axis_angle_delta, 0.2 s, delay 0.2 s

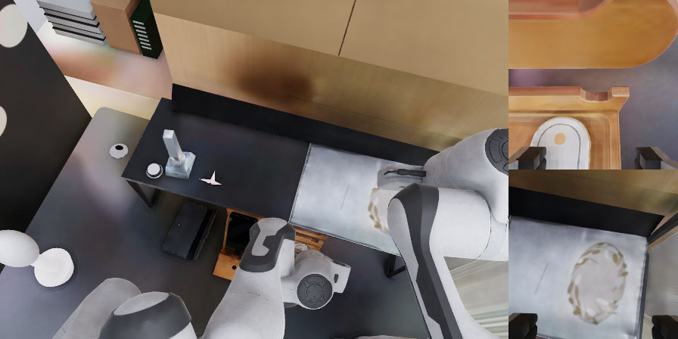R 330 -313 433, 23 -1 -97, -2 -100 0, 78. L 252 -137 110, 45 -8 -89, -22 -98 -2, 59. Camera 8 6 1133, 43 2 -90, 8 -100 1

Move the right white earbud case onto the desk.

right position: 0.0 0.0 0.0
left position: -1.0 2.8 1.0; rotation: 0.11 0.99 -0.04 7.4; gripper: 6.1
